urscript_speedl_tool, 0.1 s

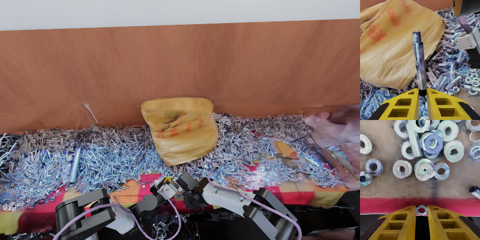R 67 859 281, -7 98 16, 99 5 11, 13. L -38 766 346, 48 15 86, 75 43 -50, 8. Camera 1189, 1 73 69, 100 -1 0

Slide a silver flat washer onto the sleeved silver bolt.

speedl(in_tool([0.000, 0.000, 0.000, 0.00, 0.00, 0.00]), a=5) # right
rq_move(255) # right
speedl(in_tool([0.000, 0.000, 0.000, 0.00, 0.00, 0.00]), a=5) # left
rq_move(255) # left
